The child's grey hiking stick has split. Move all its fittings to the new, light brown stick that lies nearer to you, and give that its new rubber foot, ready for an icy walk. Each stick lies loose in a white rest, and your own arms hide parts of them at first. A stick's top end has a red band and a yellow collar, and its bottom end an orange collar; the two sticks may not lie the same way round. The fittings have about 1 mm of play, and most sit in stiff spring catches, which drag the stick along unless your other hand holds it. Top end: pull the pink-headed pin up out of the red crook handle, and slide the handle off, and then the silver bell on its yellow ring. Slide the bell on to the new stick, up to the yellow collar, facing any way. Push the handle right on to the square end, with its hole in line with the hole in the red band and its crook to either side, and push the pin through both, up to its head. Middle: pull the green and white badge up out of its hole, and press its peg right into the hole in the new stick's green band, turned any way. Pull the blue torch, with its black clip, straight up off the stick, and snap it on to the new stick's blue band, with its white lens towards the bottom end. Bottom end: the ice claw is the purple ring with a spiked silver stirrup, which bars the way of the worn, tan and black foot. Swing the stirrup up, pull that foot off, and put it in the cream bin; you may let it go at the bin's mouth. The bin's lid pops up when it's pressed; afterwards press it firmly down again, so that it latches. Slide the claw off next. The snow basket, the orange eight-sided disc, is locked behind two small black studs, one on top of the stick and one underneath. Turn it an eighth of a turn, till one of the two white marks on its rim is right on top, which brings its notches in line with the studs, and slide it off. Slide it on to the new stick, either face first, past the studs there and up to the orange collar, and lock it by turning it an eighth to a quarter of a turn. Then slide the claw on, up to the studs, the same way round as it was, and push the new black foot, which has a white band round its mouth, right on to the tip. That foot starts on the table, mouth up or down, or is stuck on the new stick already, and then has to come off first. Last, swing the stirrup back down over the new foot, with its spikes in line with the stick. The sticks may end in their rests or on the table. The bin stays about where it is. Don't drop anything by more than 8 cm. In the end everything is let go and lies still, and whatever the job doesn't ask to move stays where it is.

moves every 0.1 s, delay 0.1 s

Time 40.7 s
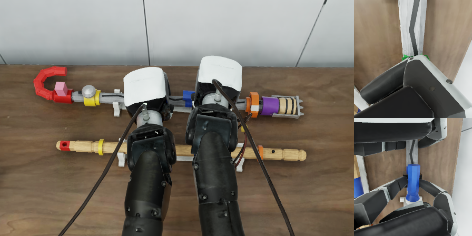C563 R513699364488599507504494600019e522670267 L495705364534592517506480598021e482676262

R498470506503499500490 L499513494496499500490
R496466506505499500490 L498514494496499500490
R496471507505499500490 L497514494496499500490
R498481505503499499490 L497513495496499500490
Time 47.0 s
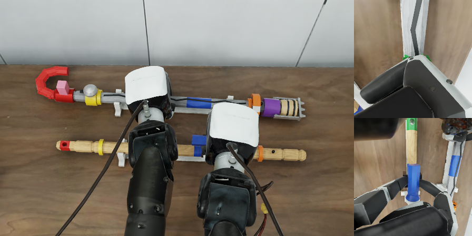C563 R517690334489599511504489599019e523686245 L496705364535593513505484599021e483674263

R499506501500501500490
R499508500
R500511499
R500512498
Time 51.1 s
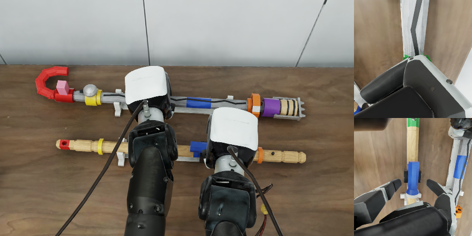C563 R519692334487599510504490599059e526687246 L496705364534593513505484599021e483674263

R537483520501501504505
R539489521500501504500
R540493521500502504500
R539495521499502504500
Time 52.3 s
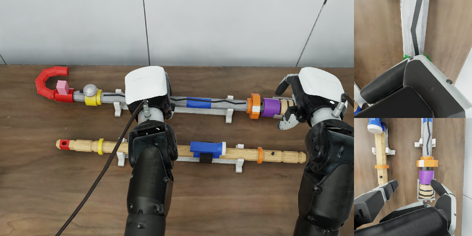C563 R553688352470595507506495600061e553681265 L496705364534593513505484599021e483674263

R534510518498501504500
R533515515498502504500
R524517512499501503500
R517518509498500503500
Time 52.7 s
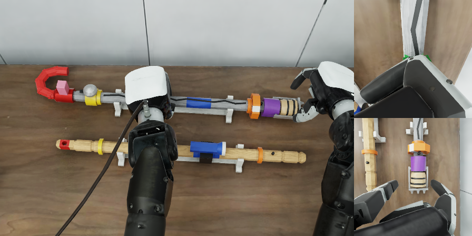C563 R565694357465593506507497600061e559678267 L496705364534593513505484599021e483674263

R511515507
R506512504
R503510503
R500509501
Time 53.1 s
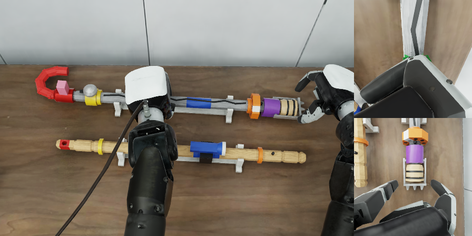C563 R567699359463593504507498600061e562678268 L496705364534593513505484599021e483674263

R499509500
R499509500
R499509500
R499509499
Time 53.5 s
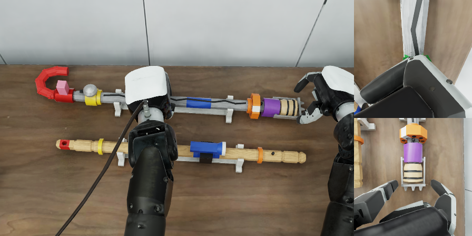C563 R567701360464593505507498600061e562678267 L496705364534593513505484599021e483674263

R498508499
R498506499
R499504499
R499502500
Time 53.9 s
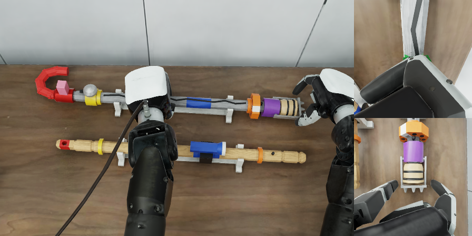C563 R567703360464593504507498600061e562679267 L496705364534593513505484599021e483674263

hold
hold
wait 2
R499503499
R498506499
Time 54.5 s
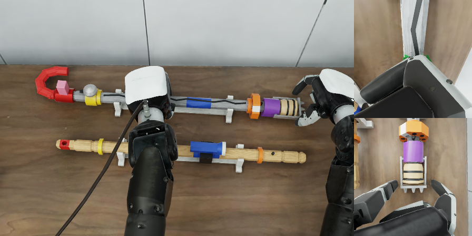C563 R567703360464593505507498600061e562679267 L496705364534593513505484599021e483674263

R498507498
R499505498499500501460
R500502499500500501460
R500500500500500501460
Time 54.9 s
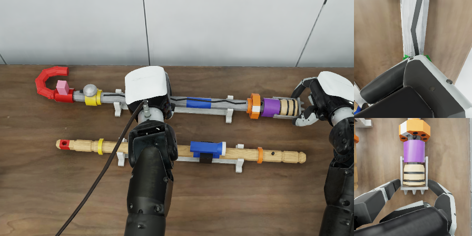C563 R566705360463593504507498600048e562679266 L496705364534593513505484599021e483674263

R500500500500500500460
R500500500500500500460
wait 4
R500497500499500492490
R500494500499500483490
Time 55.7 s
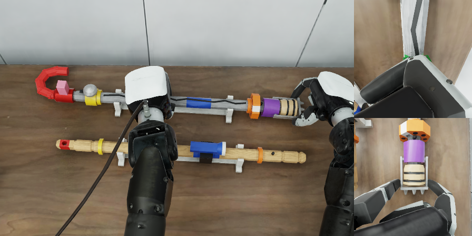C563 R567705360466594504507498600048e561679266 L496705364534593513505484599021e483674263

R498492500499500479490
R497491500499500479490
R496491500499500479490
R495492501499500479490
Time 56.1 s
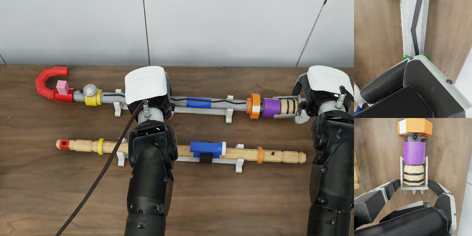C563 R566702360495600502506498600048e558679267 L496705364534593513505484599021e483674263

R495492501499500479490
R494492500499499479490
R494493500499499479490
R493494500499500479490
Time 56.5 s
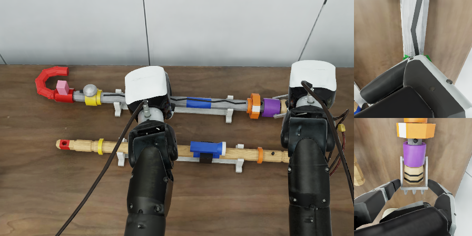C563 R564699360524597501504498600048e554678268 L496705364534593513505484599021e483674263

R493495500499500479490
R492495500499500480490
R492496500498500480490e481497502
R492496500498500479490e480496501
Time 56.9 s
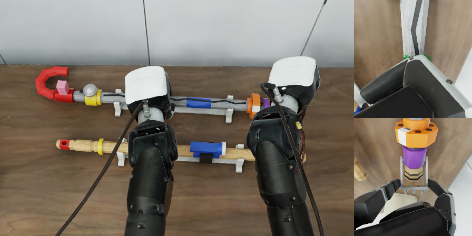C563 R562696360551586499504499600048e549677268 L496705364534593513505484599021e483674263

R494499500499500488490
R497500500499500497490
hold
hold
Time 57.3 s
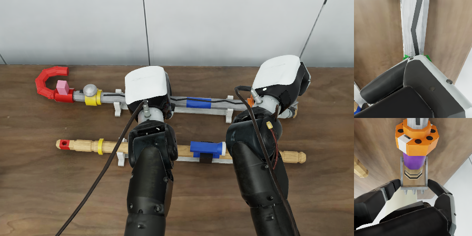C563 R560696360560580498503500600048e546677269 L496705364534593513505484599021e483674263

R501500500500501500525
R501500500500501500525
R501500499500500500520
R501499500501500500506
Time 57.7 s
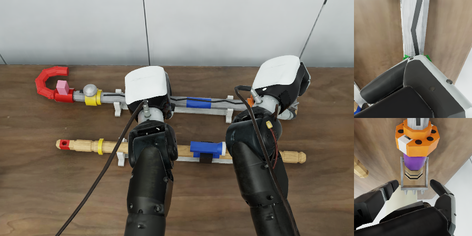C563 R560696360560580497504500600061e546677269 L496705364534593513505484599021e483674263

hold
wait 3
R500499500
R498492500
R496484500
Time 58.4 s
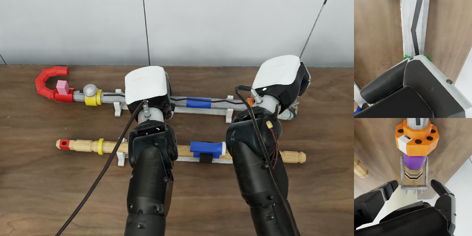C563 R560696360560580498504500600062e545676269 L496705364534593513505484599021e483674263

R493468501502500502460
R491454502503499504460e490489509
R494442503507499508460e491487511
R497433504511500512466
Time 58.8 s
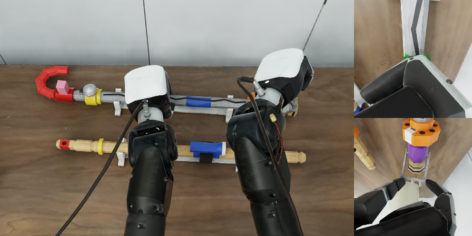C563 R558683359556583499504499600008e545674271 L496705364534593514505484599021e483674263

R508444500511500514494
R520456497510500513500
R500500500500500500500
R500500500500500500500
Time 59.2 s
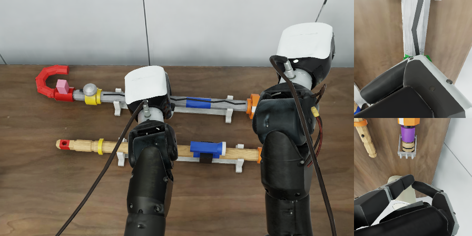C563 R563667359545589508507488599000e545672274 L496705364534593514505484599021e483674263

R490502500499497502500
R502493499
R504496500
R501498500
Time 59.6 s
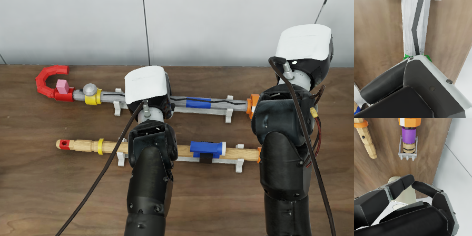C563 R559669359543590509503489599000e545672273 L496705364534593514505484599021e483674263

R501498500
R501498500
R515498497503500504500
R530499493505500507500
R531500492504501505500
R534503491504502506500
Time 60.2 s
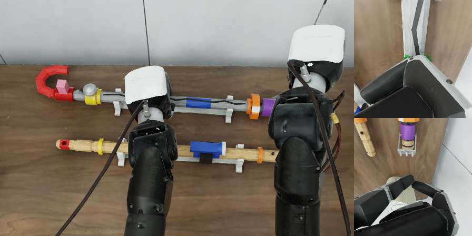C563 R567668357537592512505485599000e549674272 L496705364534593514505484599021e483674263

R532502491505500508500
R539502489506500508500
R545502487506501508500
R544503487506502509500
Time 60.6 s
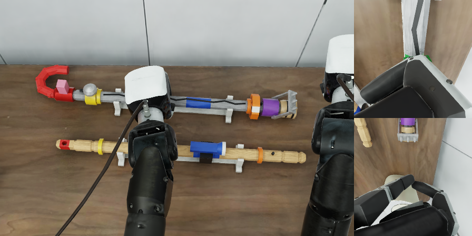C563 R578668354525594521504477597000e558677268 L496705364534593514505484599021e483674263

R544502487505502509500
R530502491503501505500
R530502491504501505500e530505487
R531501491505500507500e535505484
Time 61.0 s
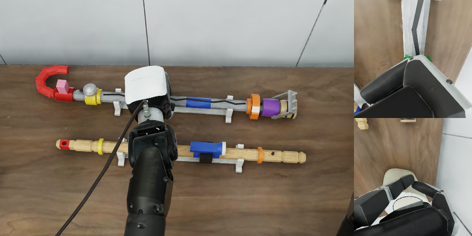C563 R589668351515595527507471596000e567680264 L496705364534593514505484599021e483674263

R543503488505502508500
R534503490503503505500
R531503491503502505500
R531503491505500508500e531502481
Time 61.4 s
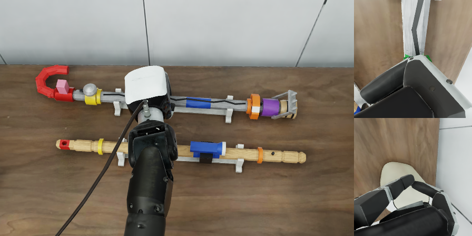C563 R600667347507594533510466593000e578681259 L496705364534593514505484599021e483674263

R541503488505501509500e537501477
R535505489502503505500
R532508490503502505500
R530509491505500509500
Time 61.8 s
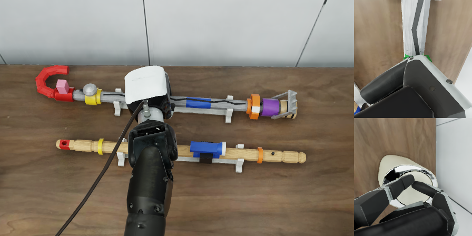C563 R611667344498591541513460591000e587681253 L496705364534593514505484599021e483674263

R531511490503501507500
R526519491501502505500e518503479
R514526495502500504500e513505477
R508531495
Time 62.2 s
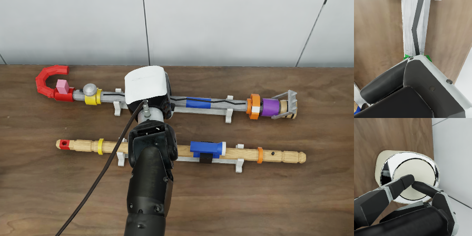C563 R621671342491588546516455588000e591682248 L496705364534593514505484599021e483674263

R504531495
R499524497
R498521499
R499517498e506502489
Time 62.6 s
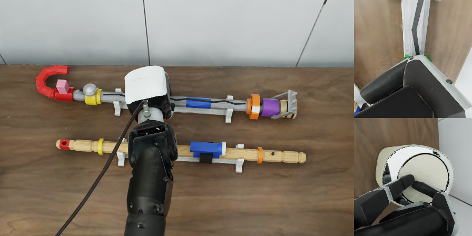C563 R622680341490588546518456588000e592684243 L496705364534593514505484599021e483674263

R499514498e508501489
R499511497
R500509497
R500499496
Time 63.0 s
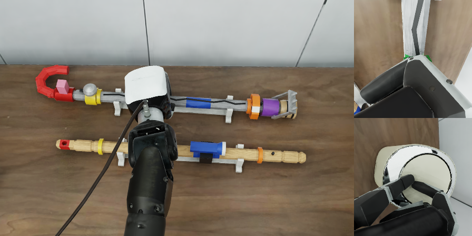C563 R622680341491588547517454587000e593684241 L496705364534593514505484599021e483674263

R499489495
R495477486
R492468478
R491471477
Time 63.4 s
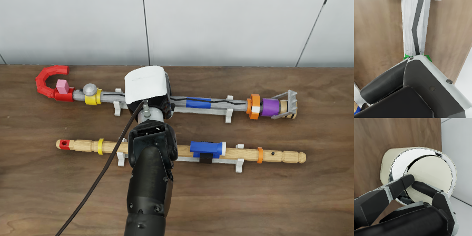C563 R619674336489589544517458589000e595683240 L496705364534593514505484599021e483674263

R494480479e507501487
R497492488e506500490
R500499494
R499502498
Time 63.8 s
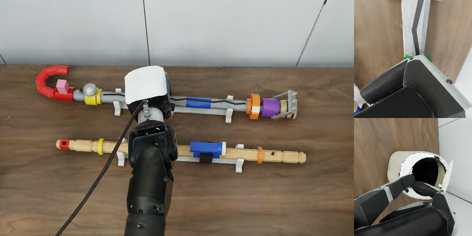C563 R618668331491589545517457588000e596683238 L496705364534593514505484599021e483674263

R499502499
hold
hold
hold
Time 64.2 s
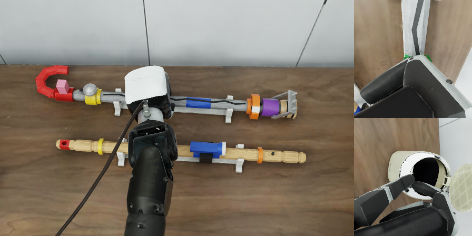C563 R618669331491589545517457589000e596683237 L496705364534593514505484599021e483674263

hold
hold
hold
hold
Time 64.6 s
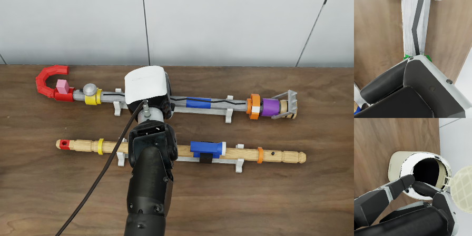C563 R617669331490589545517457589000e596683237 L496705364534593514505484599021e483674263

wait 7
R494495499
R487490498499500500500
R476490507498499500500
R469492517498498501500
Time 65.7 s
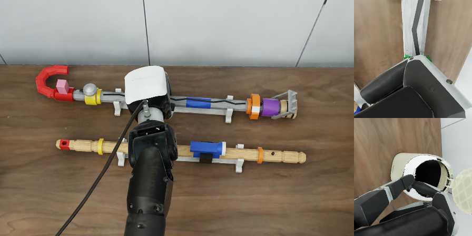C563 R614668331491590542518460590000e595683239 L496705364534593514505484599021e483674263

R466494521498496501500
R467495522498497501500
R468495523498498501500
R464496525498497502500
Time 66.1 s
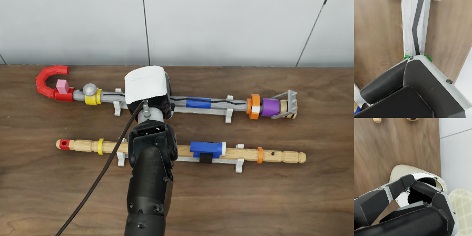C563 R603667338488592538516464592000e591682247 L496705364534593514505484599021e483674263

R475497517499497502500
R476497517499498502500
R474498520498499501500e477495523
R468498523497497501500e472494527
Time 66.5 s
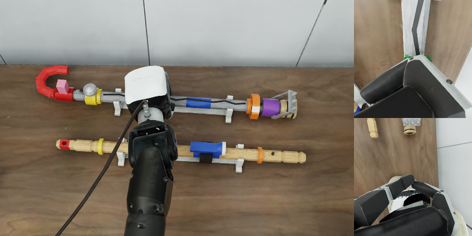C563 R595667345486592536516467593000e585681254 L496705364534593514505484599021e483674263

R464504524497496502500
R467511523497496502500
R472513519497497502500
R478521515497497501500
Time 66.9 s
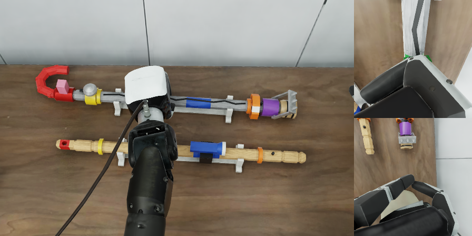C563 R583671353482594530512472595000e577680261 L496705364534593514505484599021e483674263

R483527513497498501500
R486532510496498501500e482505500
R485534508496497501500e482506499
R484535508497497502500
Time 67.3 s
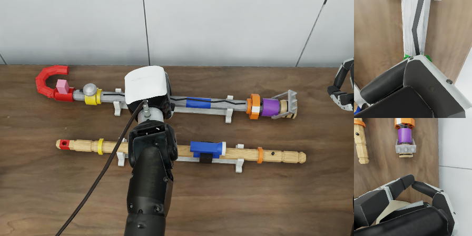C563 R577681357480594526510475596000e572681261 L496705364534593514505484599021e483674263

R486536508497498502500
R482534505496499501500
R476530504497498500500
R468517503
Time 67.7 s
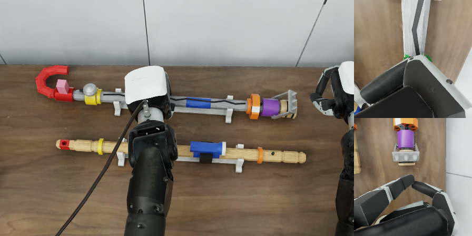C563 R571693360478595523509478597000e566683261 L496705364534593514505484599021e483674263

R468508502
R477501502
R478499502
R476501501e478500502
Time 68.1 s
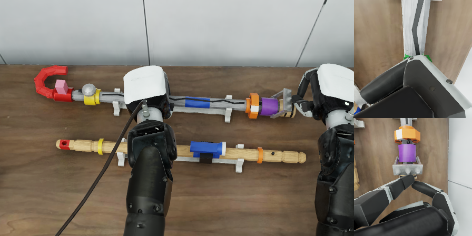C563 R565694361479595524509478597000e561684261 L495705364534593514504484599021e483674263

R478502500e478500501
R478503500
R484503500
R495501501
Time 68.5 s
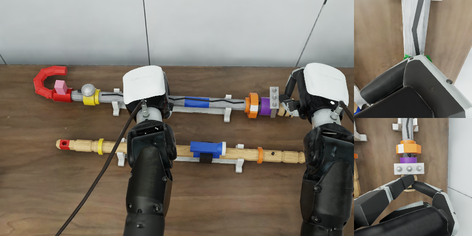C563 R559695361478595523508479597000e556684261 L495705364534593514504484599021e483674263

R500501500
R502501500
R504500500
R506500500
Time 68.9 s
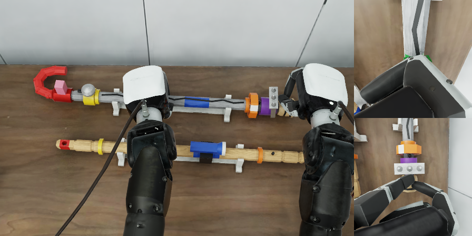C563 R559695361477595523508479597000e556684261 L495705364534593514504484599021e483674263

R507500500
R505500500e497499501
Re495499501
hold
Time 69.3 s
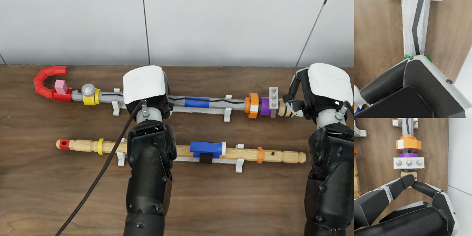C563 R562695360478595523509479597000e556684261 L495705364534593514504484599021e483674263

R497500501
R498500501
hold
hold
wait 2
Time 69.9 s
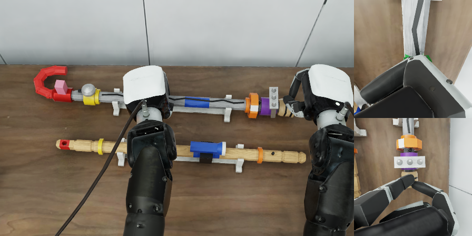C563 R562695360477595522508479597000e556684261 L495705364534593514504484599021e483674263

hold
R498499501
R499499500
hold
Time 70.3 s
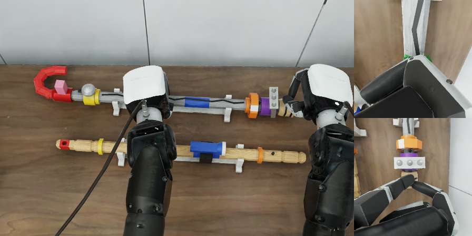C563 R561695361478595522508479597000e556683261 L495705364534593514504484599021e483674263

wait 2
R502499500500500500540
R504498500500500500540
R507498500499500500540
R510497499499500500522
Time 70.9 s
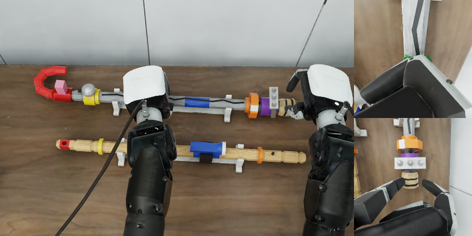C563 R562695360478595521508480598039e556683262 L495705364534593514504484599021e483674263

R508501499497500499513
R504507499494500497505
R499510501496500498500
R497510502
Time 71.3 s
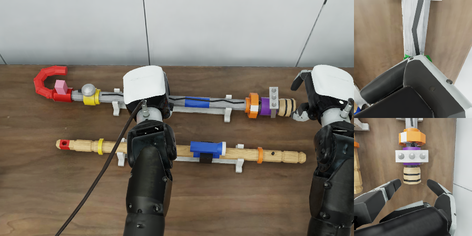C563 R563697360479597516507485599048e557683262 L495705364534593514504484599021e483674263

R499510501
R499510500499500499500
R498510500
R498509499
